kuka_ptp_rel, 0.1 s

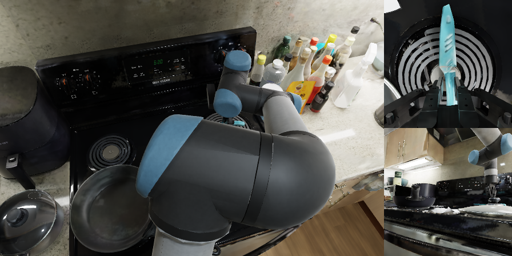R joints -221 -51 82 -122 -90 -108, 623 -358 109, 1 0 -100, 92 -38 1, 17. Camera 159 5 847, 54 -26 -80, -42 -91 1

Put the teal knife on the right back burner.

PTP_REL {A1 -0.02, A2 0.11, A3 0.03, A4 -0.13, A5 0.00, A6 -0.02}
GRIP(0.4)
